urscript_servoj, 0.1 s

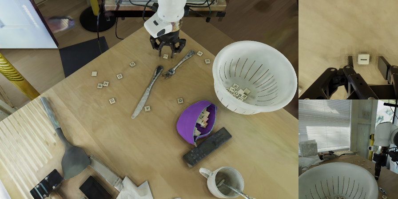R joints 1 18 -2 -151 1 168 9, 420 -12 19, 0 0 -100, 19 98 0, 46. Camera 975 -79 721, -44 0 -90, 0 100 0
servoj([0.0097, 0.3106, -0.0403, -2.6288, 0.0133, 2.9350, 0.1608])
rq_move(120)

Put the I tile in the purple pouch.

servoj([0.0015, 0.3350, -0.0339, -2.6208, 0.0168, 2.9515, 0.1504])
rq_move(121)
